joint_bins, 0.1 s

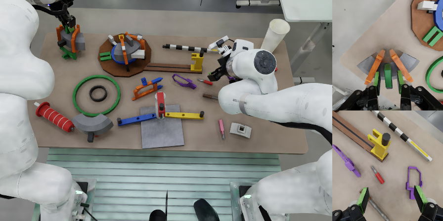R joints 18 -17 4 -156 2 173 -19, 485 -217 133, 52 19 -83, 60 -78 20, 82. L joints -8 23 12 -88 -5 111 46, 672 434 147, -1 1 -100, -62 -78 0, 37. Camera -150 0 1036, 44 0 -90, 2 -100 1

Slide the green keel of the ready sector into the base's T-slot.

128 128 128 128 128 128 128 254 128 128 128 128 129 128 128 104
